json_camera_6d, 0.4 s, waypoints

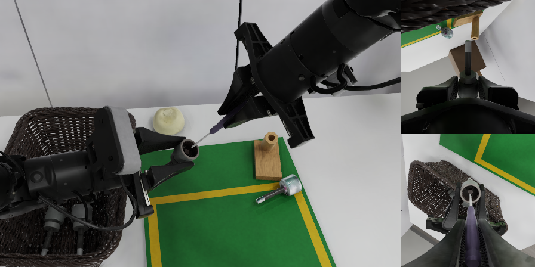R 39 -23 486, -55 44 71, 39 89 -25, 10. L -29 29 567, 88 -13 46, -30 -90 32, 30. Camera 583, 0 -71 -71
{"right": {"position": [0.039, -0.023, 0.486], "rotation": [0.743, -0.136, 0.655, 0.386, 0.887, -0.252], "gripper": 0.010}, "left": {"position": [-0.029, 0.029, 0.567], "rotation": [-0.373, 0.414, 0.830, -0.299, -0.901, 0.315], "gripper": 0.030}}

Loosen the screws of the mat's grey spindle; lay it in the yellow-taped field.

{"right": {"position": [0.040, -0.024, 0.487], "rotation": [0.741, -0.142, 0.656, 0.382, 0.893, -0.239], "gripper": 0.000}, "left": {"position": [-0.029, 0.031, 0.568], "rotation": [-0.374, 0.419, 0.827, -0.299, -0.899, 0.320], "gripper": 0.000}}
